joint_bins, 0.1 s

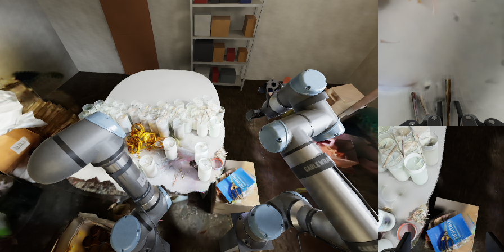R joints -71 -54 -112 -78 82 15, 376 -329 419, 45 1 -89, 2 -100 0, 88. L joints -42 -111 -117 -42 90 127, 443 564 16, 0 -1 -100, -98 -18 0, 18. Camera -109 21 925, 68 -3 -73, -7 -100 -2

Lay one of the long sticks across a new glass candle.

128 128 128 128 128 128 255 128 128 128 128 128 128 51
